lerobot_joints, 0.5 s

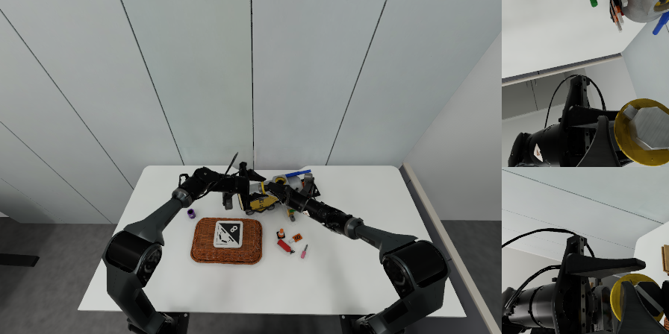R joints 21 98 -48 -44 -49 97, 382 -32 305, 58 81 -3, 24 -21 -95, 24. L joints -22 103 -80 -61 47 -79, 381 0 301, 22 -83 -51, 97 11 23, 55. Camera -60 24 955, 63 2 -77, 1 -100 -2
{"right_j1.pos": 21.3, "right_j2.pos": 97.8, "right_j3.pos": -47.9, "right_j4.pos": -44.2, "right_j5.pos": -49.2, "right_j6.pos": 97.1, "right_grip.pos": 24, "left_j1.pos": -21.9, "left_j2.pos": 103.1, "left_j3.pos": -80.5, "left_j4.pos": -61.5, "left_j5.pos": 46.6, "left_j6.pos": -78.8, "left_grip.pos": 55}

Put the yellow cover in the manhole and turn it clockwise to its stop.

{"right_j1.pos": 21.8, "right_j2.pos": 97.9, "right_j3.pos": -50.0, "right_j4.pos": -39.5, "right_j5.pos": -43.3, "right_j6.pos": 87.0, "right_grip.pos": 0, "left_j1.pos": -14.6, "left_j2.pos": 94.8, "left_j3.pos": -76.8, "left_j4.pos": -57.6, "left_j5.pos": 53.9, "left_j6.pos": -77.3, "left_grip.pos": 54}
